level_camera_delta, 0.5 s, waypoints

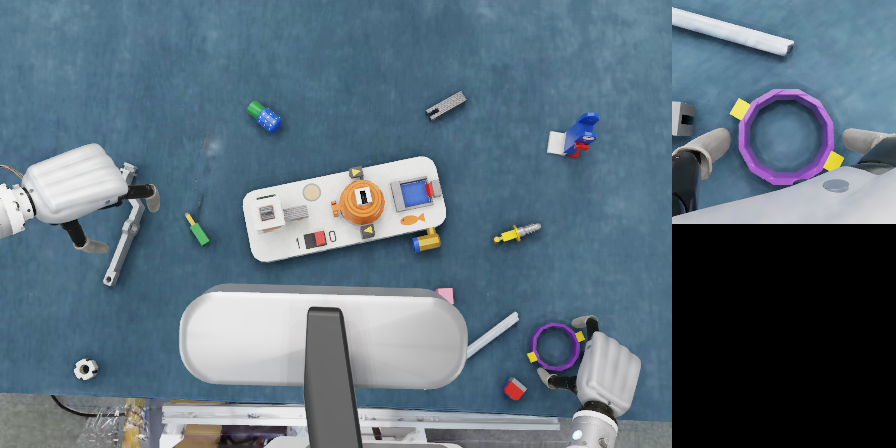R 344 1089 -27, -39 86 31, 61 0 79, 81, tips -4 75 143, -13 145 153, -14 79 81, -30 80 71, -46 83 61. L -273 899 136, 38 81 -44, 75 0 66, 70, tips 3 76 138, 18 140 150, 18 80 82, 34 81 71, 54 79 71. Camera 1120, 0 99 15, 100 0 0

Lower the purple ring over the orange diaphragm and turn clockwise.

R496515502500500500506t500501500i500499500l500500500 L500500500500500500506i500500500
